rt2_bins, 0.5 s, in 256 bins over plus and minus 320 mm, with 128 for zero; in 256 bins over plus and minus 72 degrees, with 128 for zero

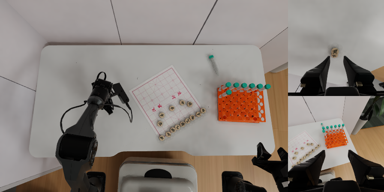R 164 -351 272, 72 -17 -67, -24 -97 -2, 67. L 376 292 55, -8 21 -97, -86 -51 -4, 39. Camera 210 92 938, 22 0 -98, -1 -100 0

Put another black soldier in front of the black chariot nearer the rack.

0 128 128 128 128 128 128 82 129 129 116 128 128 128 155
